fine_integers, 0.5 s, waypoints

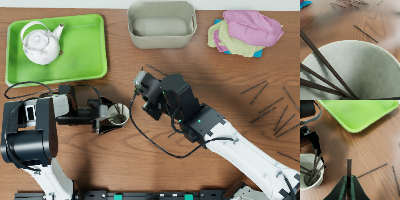R 314 38 197, 53 61 -59, 81 -57 13, 3. L 274 118 63, 6 -97 -23, -100 -6 0, 66. Camera 44 39 904, 33 -3 -94, -1 -100 3
31357,3806,19688,-22247,-12481,-12212,279,27414,11793,6349,14306,-13470,11301,6648

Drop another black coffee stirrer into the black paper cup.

28781,11411,21163,-21866,-7840,-15003,0,27403,11789,6353,14307,-13461,11295,6546
